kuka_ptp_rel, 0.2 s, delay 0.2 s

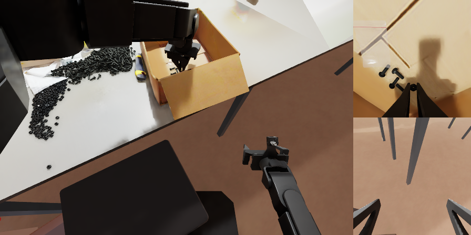R joints 22 9 -4 -95 -2 -1 18, 421 -292 -135, 82 -11 -56, -3 -99 14, 99. L joints 82 -5 -107 60 106 35 -67, 654 8 49, -1 0 -100, -32 -95 0, 9. Torso joints 60. Base. Camera 218 24 455, 50 1 -87, 0 -100 -1

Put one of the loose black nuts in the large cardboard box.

L: PTP_REL {A1 -0.18, A2 0.05, A3 -0.05, A4 -0.10, A5 -0.04, A6 0.02, A7 0.15}
L: GRIP(21.3)
